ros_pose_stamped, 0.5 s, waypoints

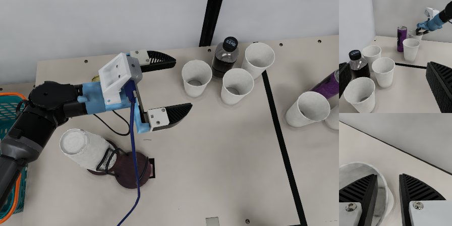R 301 -613 98, 48 -52 -70, -83 -53 -17, 27. L 375 -78 277, 16 -96 -23, -99 -17 1, 95. Camera 166 -40 720, 32 -3 -95, -11 -99 -1
right_pose: {position: {x: 0.3009, y: -0.6131, z: 0.0979}, orientation: {x: 0.794, y: -0.471, z: 0.370, w: 0.110}}
right_gripper: {position: 0.0268}
left_pose: {position: {x: 0.3751, y: -0.0775, z: 0.2771}, orientation: {x: 0.602, y: -0.502, z: 0.471, w: 0.404}}
left_gripper: {position: 0.0950}

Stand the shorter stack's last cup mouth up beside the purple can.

right_pose: {position: {x: 0.2817, y: -0.5964, z: 0.1535}, orientation: {x: 0.795, y: -0.470, z: 0.368, w: 0.109}}
right_gripper: {position: 0.0676}
left_pose: {position: {x: 0.3757, y: -0.0769, z: 0.2773}, orientation: {x: 0.601, y: -0.503, z: 0.476, w: 0.400}}
left_gripper: {position: 0.0956}
